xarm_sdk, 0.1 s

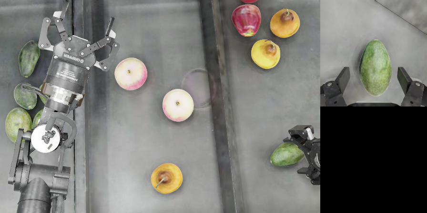R 351 -265 44, 18 35 -92, 84 43 33, 82. L 566 201 395, 92 -31 24, 25 93 27, 87. Camera 110 63 1274, 28 0 -96, 1 -100 0
right.set_servo_cartesian([350.9, -264.7, 43.9, 160.4, -12.7, 121.3])
right.set_gripper_position(798)
left.set_servo_cartesian([565.9, 201.2, 394.7, 48.1, 69.0, 31.3])
left.set_gripper_position(850)

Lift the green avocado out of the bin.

right.set_servo_cartesian([353.8, -260.8, 37.9, 160.3, -12.7, 121.3])
right.set_gripper_position(797)
